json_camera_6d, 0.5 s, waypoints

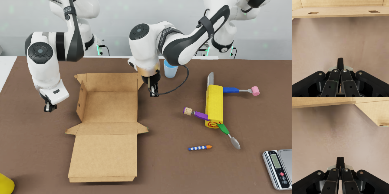R -385 38 954, -22 49 84, -5 86 -52, 3. L 44 -11 997, 19 58 79, 0 -81 59, 0. Camera 896, 0 -59 -81
{"right": {"position": [-0.385, 0.038, 0.954], "rotation": [0.974, 0.154, 0.163, -0.049, 0.856, -0.515], "gripper": 0.003}, "left": {"position": [0.044, -0.011, 0.997], "rotation": [-0.982, 0.113, 0.154, 0.000, -0.806, 0.592], "gripper": 0.000}}

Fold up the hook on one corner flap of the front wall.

{"right": {"position": [-0.387, -0.051, 1.018], "rotation": [0.983, 0.070, 0.172, 0.015, 0.893, -0.449], "gripper": 0.000}, "left": {"position": [0.048, -0.090, 1.050], "rotation": [-0.984, 0.073, 0.165, 0.039, -0.807, 0.589], "gripper": 0.000}}
